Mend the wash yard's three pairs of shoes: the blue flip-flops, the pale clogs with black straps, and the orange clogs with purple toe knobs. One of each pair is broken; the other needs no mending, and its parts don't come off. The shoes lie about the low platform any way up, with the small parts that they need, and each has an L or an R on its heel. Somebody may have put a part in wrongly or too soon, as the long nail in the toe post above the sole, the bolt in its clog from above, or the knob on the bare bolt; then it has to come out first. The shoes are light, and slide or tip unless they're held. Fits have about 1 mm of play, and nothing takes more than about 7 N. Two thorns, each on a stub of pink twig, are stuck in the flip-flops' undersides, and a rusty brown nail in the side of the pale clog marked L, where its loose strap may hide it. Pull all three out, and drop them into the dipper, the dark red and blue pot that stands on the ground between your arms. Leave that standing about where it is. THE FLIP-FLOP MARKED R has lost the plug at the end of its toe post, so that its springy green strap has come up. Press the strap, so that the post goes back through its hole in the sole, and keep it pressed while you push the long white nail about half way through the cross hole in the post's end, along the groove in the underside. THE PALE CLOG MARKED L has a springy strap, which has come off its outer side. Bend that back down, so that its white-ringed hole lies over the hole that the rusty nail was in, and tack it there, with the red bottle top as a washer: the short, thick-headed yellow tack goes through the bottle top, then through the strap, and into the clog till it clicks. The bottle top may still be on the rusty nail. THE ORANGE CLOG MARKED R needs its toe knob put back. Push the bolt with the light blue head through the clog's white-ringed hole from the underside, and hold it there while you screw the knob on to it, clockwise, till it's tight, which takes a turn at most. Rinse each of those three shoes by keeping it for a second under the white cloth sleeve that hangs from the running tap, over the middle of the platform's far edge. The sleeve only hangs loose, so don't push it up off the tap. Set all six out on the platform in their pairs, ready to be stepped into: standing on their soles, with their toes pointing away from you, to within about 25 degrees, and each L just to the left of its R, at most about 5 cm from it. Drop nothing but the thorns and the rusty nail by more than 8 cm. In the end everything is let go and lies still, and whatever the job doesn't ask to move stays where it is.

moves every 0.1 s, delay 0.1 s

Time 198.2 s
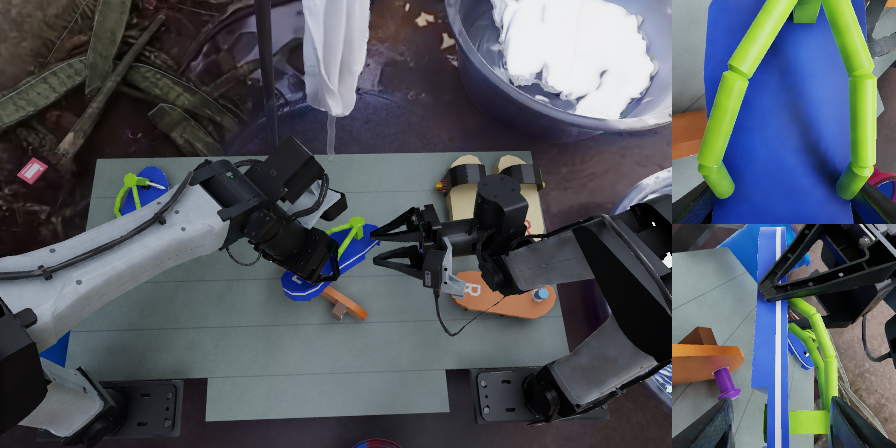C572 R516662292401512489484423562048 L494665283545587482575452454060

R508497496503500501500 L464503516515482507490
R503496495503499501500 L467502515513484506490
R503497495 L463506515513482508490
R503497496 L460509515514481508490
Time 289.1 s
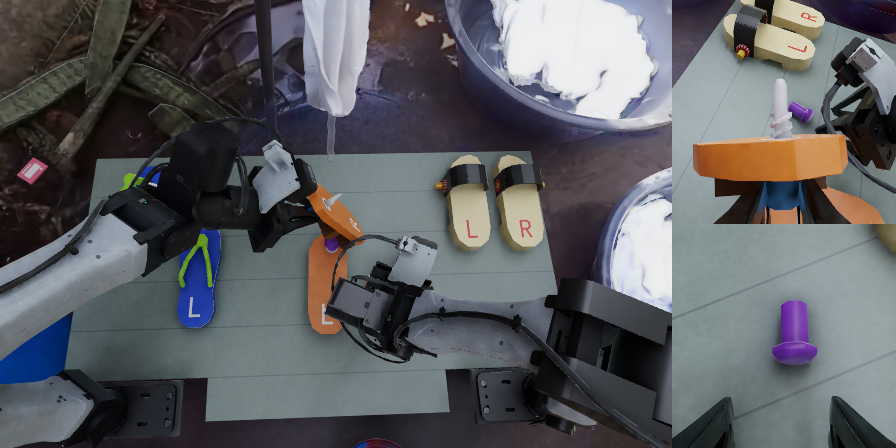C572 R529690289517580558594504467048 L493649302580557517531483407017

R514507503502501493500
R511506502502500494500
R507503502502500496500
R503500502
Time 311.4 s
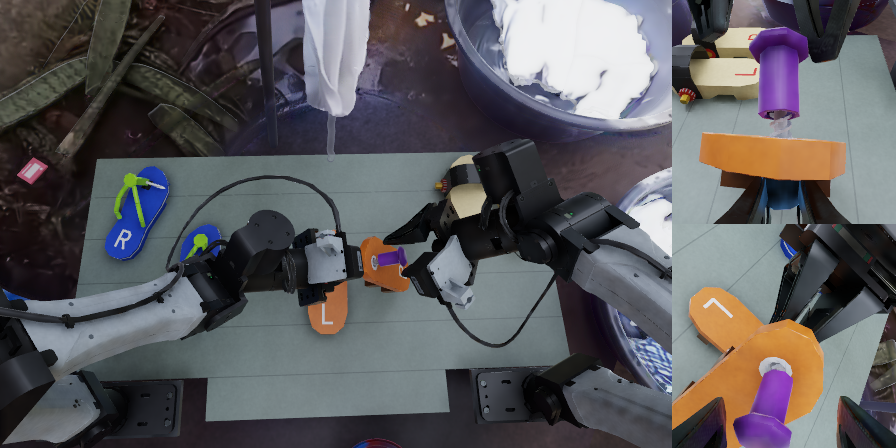C572 R520649285424564492449447567055 L511661285588545515514506401017

R500506502
R501504501
R501503501
hold
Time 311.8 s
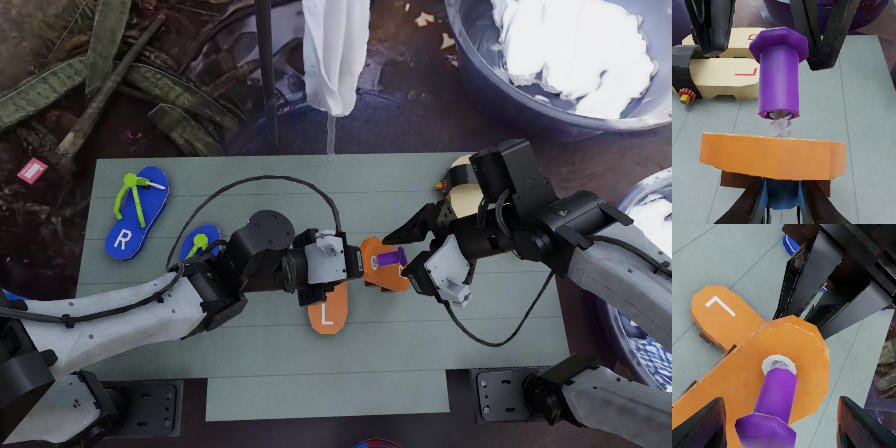C572 R520650285424565492448448568055 L511661285588545515514506401017

hold
hold
R500500500500500500460
R500500500500500500460
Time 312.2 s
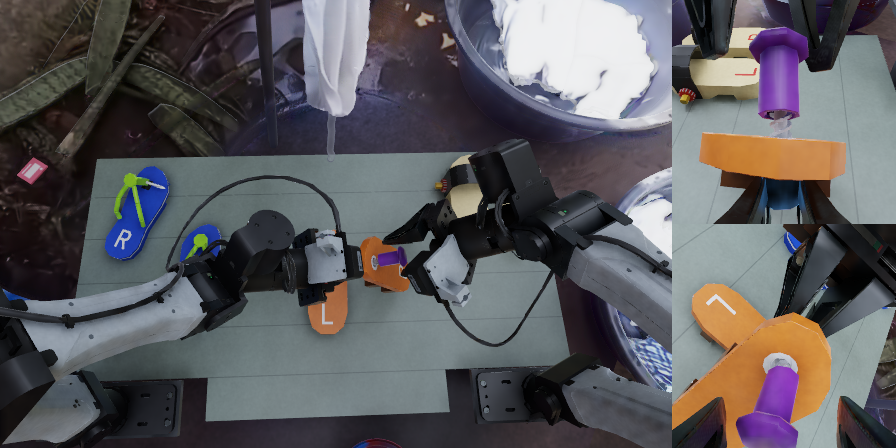C572 R520651285425565492448448568035 L511661285588545515514506401017

R500500500500500500465
R500499500500500500473
R500499500500500500473
R500499500500500500473
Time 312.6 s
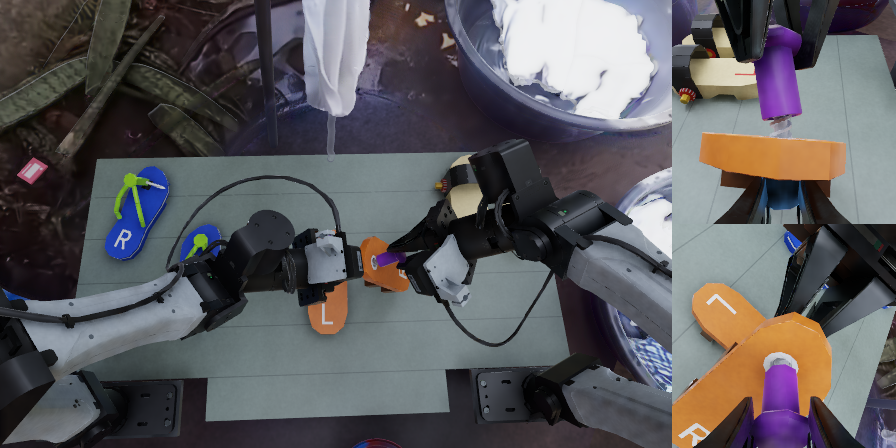C572 R520651285425565492448449568028 L511661285588545515514506401017

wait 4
R500499500484514498490
R499500500467528497490
R497501500454540495490
R496503500447545495490
R497503500444548494490
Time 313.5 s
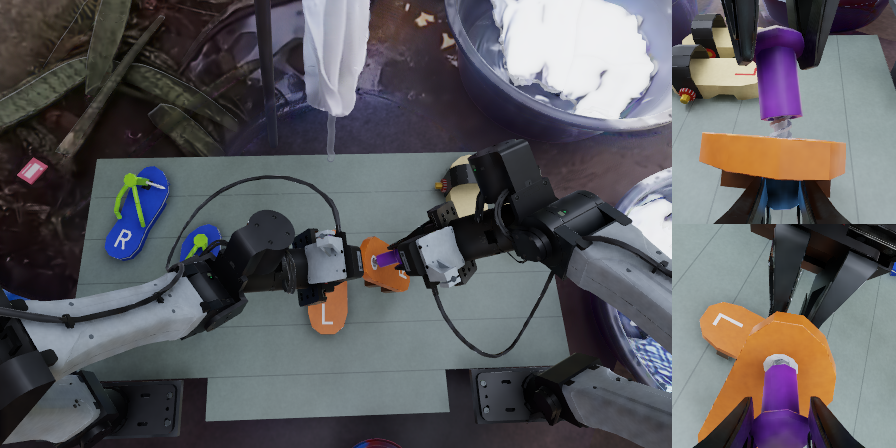C572 R520651286425565493473479594028 L511661285588546516514506401017

R497503499443549494490
R497502498442550494490 L501498499
R497502498442550494490 L501498499
R497502498442550495490 L501498500
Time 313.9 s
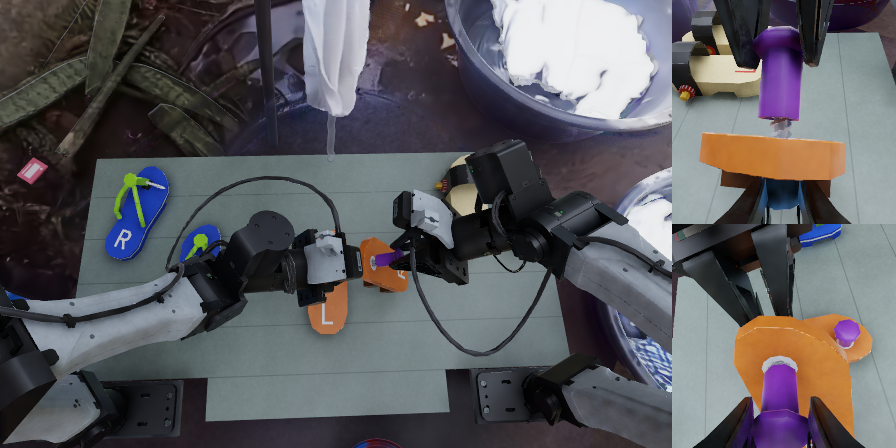C572 R520652286425566493522534592028 L511662285587546516515506401017

R497502498442550495490 L501497500
R497501498442550495490 L501497500
R497500498442549495490 L501496500
R497500498442549495490 L502496500
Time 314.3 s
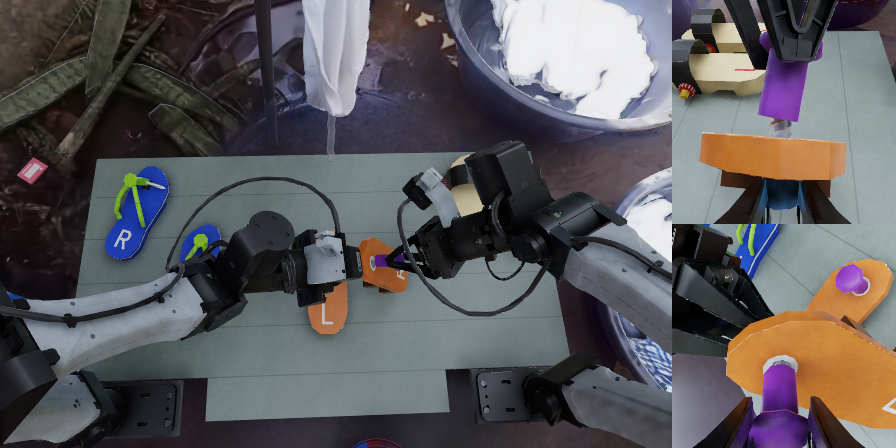C572 R520652285426567494560570539028 L510662285587546516515506401017

R497500498442549495490 L502496500
R497500498442549495490 L502496500
R497500498442549496490 L501496500
R497499498442550496490 L502496500
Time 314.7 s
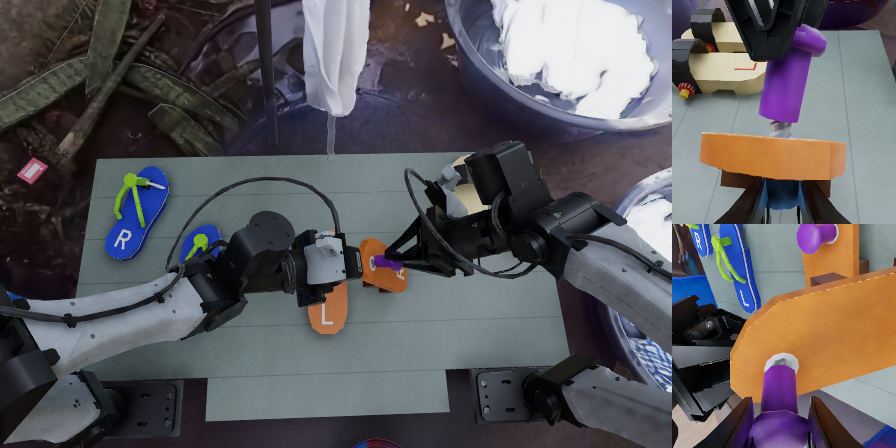C572 R520652285426567493565568466028 L510662285587547516515506401017

R497499498442550496490 L502496500
R498499498442549496490 L502496500
R498499498442549496490 L502496500
R498498499459535497490 L502496500
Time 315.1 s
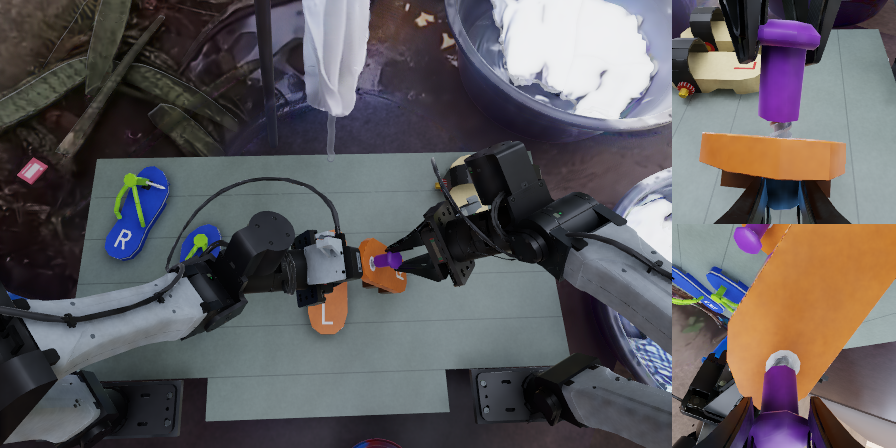C572 R520652285426567493535529411028 L510662285587547516515506401017

R498498499475521499490 L502496500
R498497499488510501490 L502496500
R498497499494504501490 L502496500
R500500500500500500490 L502496500
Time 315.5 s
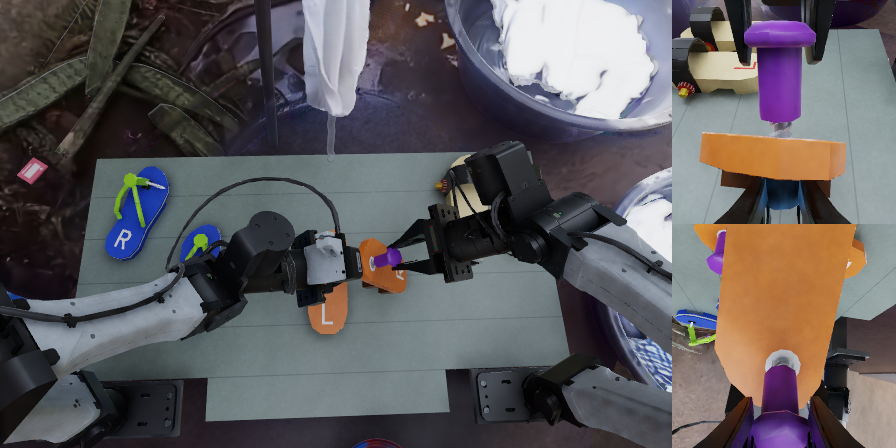C572 R520652285426567493518509402028 L510662285587547516515506401017

R500500500500500500490 L502496500
L502496500
L502496500
L502496500
L502496500
L502496500
L502496500
L501496500
L501496500
L502496500
L501496500
R500500500500500500521 L501496500
R500500500500500500521 L501496500
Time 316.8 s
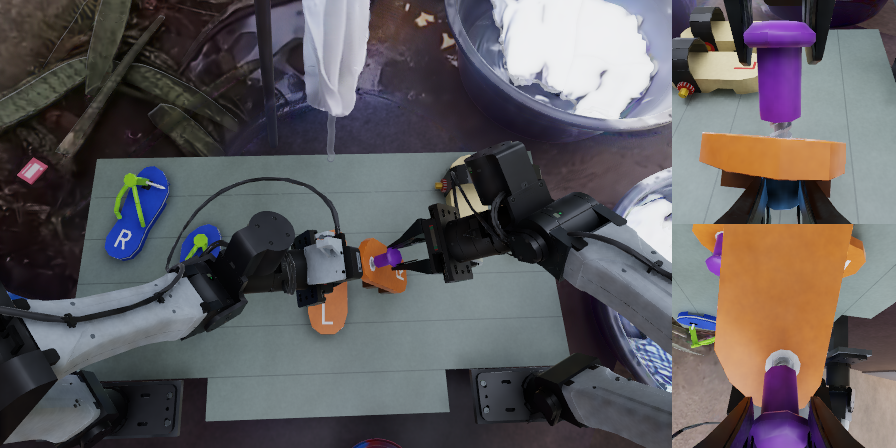C572 R520652285426567493517508402030 L510662285587546515514506401017

R500500500500500500517 L501497500
L497503501
L497504503
L497504503
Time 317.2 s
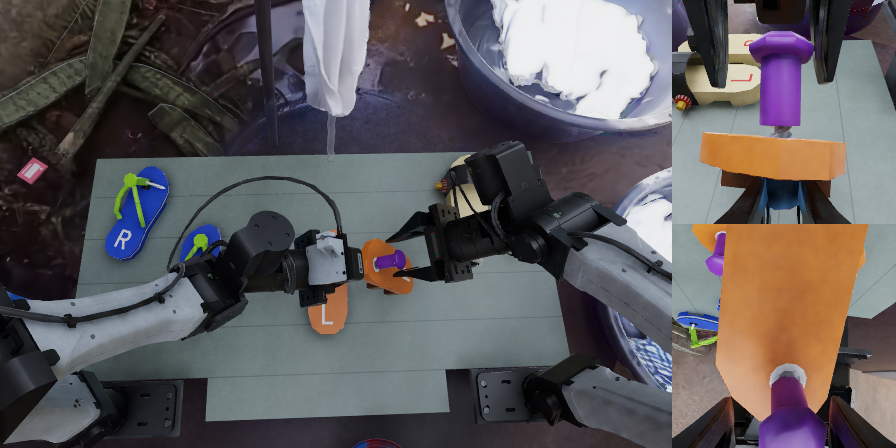C572 R520652285426567493517508402047 L511661284589544514512505401017

R500500500516485502500 L498502504
R500500500532471503500 L498501504
R500500500546459504500 L498501503
R500500500553453505500 L499500503
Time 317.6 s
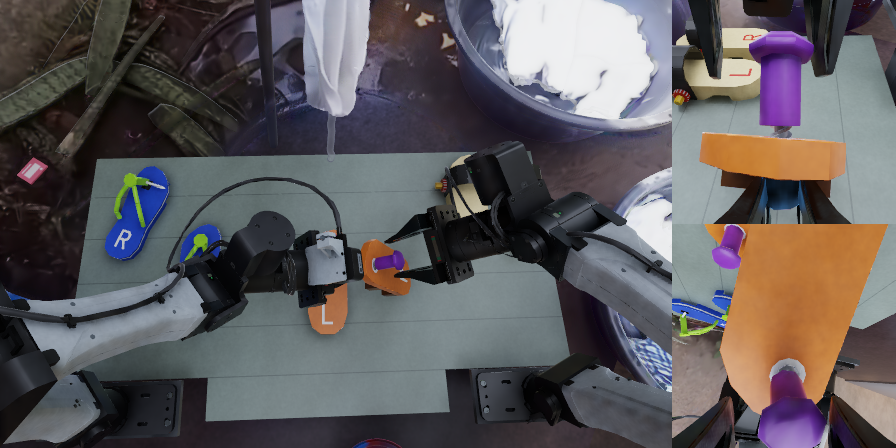C572 R520652285426567493535528411047 L511661284588545514513505401017

R500500500556450506500 L499499502
R500500500558448506500
R500500500559447506500
R500500500559447506500
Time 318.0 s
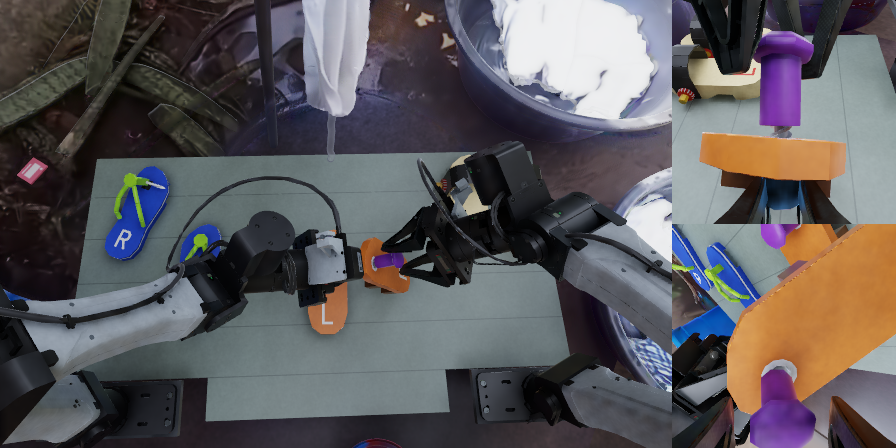C572 R520652285426567493564566462047 L511661284588545515514506401017

R500500500559447506500
R500500500559447506500
R500500500560447506500
R500500500560447506500
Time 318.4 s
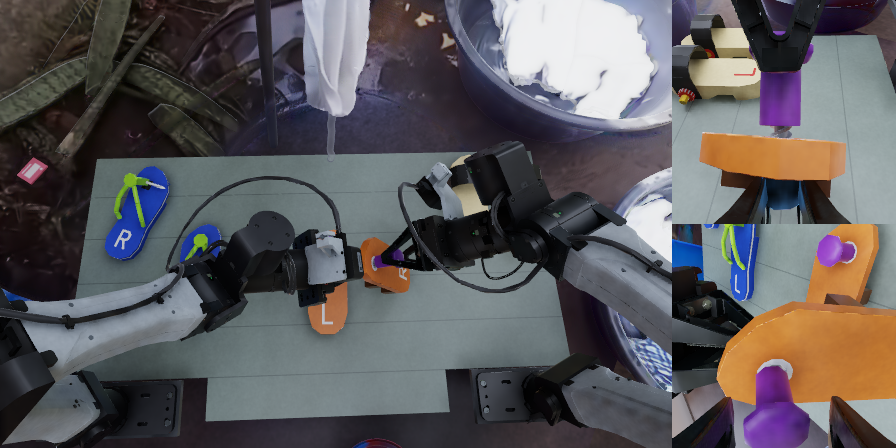C572 R520652285426567493561571535047 L511661284588545515514506401017

R500500500560447506500
R500500500560447506500
R500500500560447506500
R500500500560447506500
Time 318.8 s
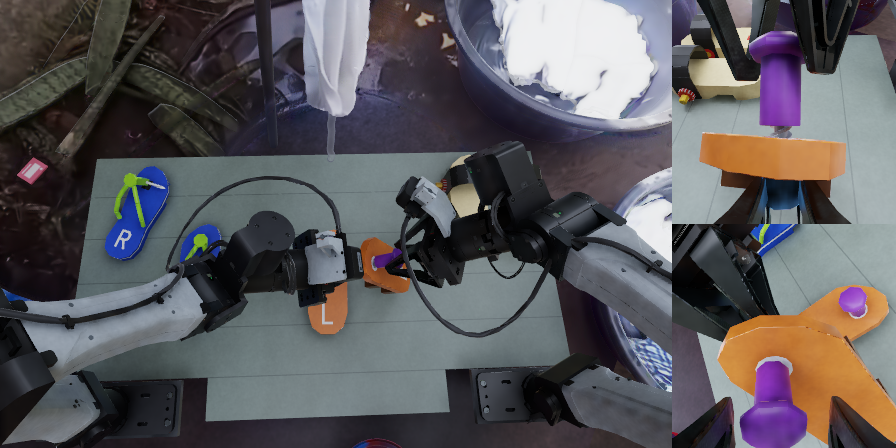C572 R520652285426567493525537589047 L511661284588545515514506401017

R500500500560447506500
R500500500560447506500
R500500500543461504460
R500500500527476503460
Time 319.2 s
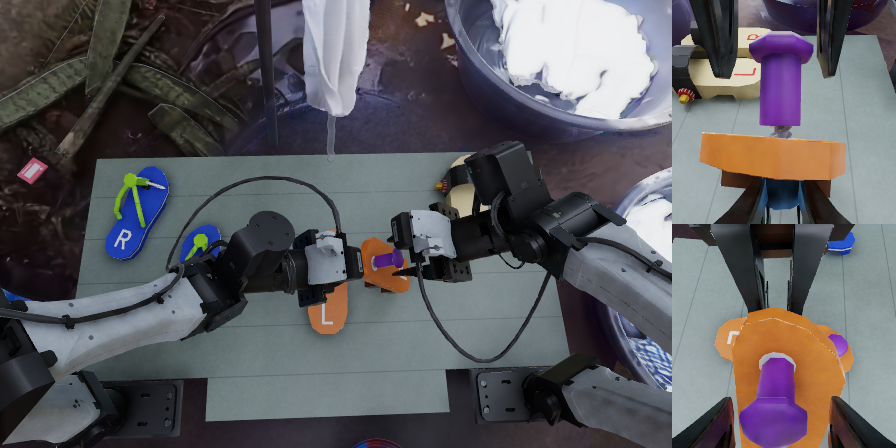C572 R520652285426567493478485596027 L511661284588545515514506401017

R500500500514487501473
R500500500508493501473
R500499500505496501473
R500499500503497501490
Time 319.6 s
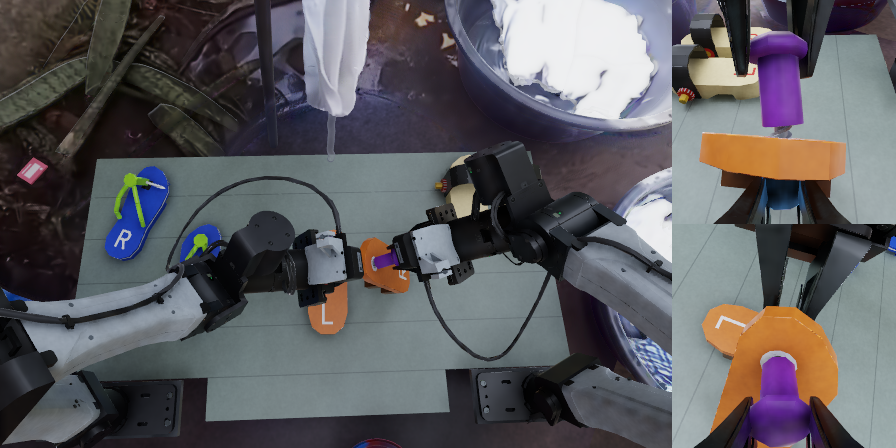C572 R520652286426567493469475592027 L511661284588545515514506401017

hold
hold
hold
R500500500486513499490
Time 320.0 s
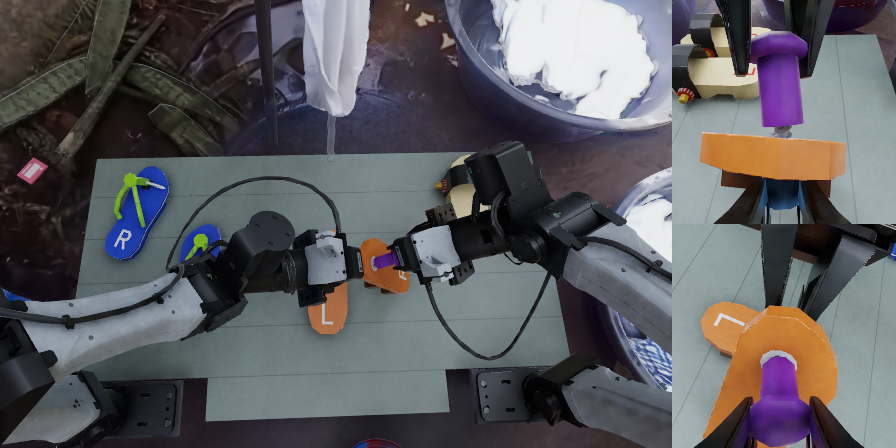C572 R520652286426567493467473590027 L511661284588546515514506401017

R499501500472525497490
R498501500460536496490
R497502500454541496490
R497502500459537496490
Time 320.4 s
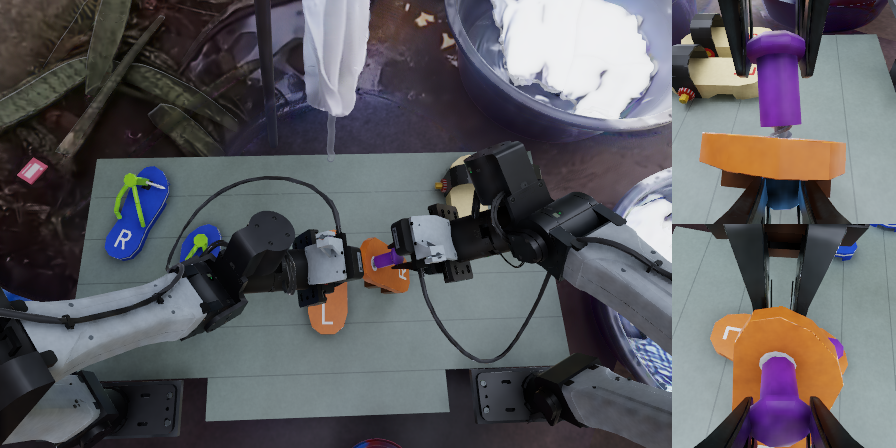C572 R520653286426567493492501600027 L511661285588546516514506401017

R496503499465531497490
R497502500471526497490
R497502499475523498490
R498502499476521498490
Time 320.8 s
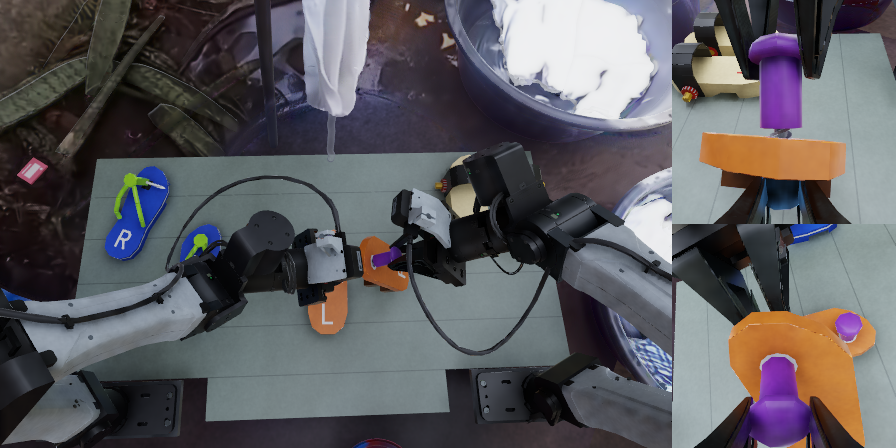C572 R520653285426567493519530593027 L511661285587546516515506401017

R498502499477520498490
R498501500477520498490
R498501500477520498490
R498501500477520498490
